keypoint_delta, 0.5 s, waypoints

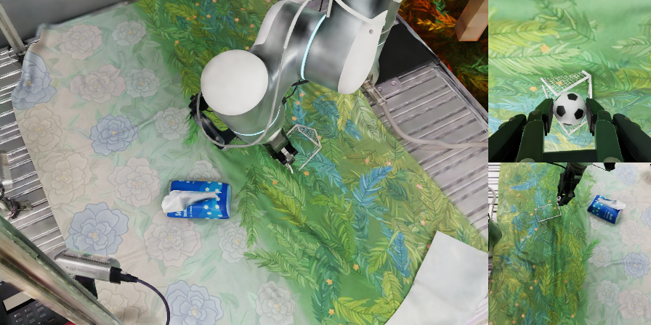R 108 919 517, 25 93 27, -63 -5 77, 35. Camera 1002, 3 89 46, 100 -3 0

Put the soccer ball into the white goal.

R541500517473499532517501478
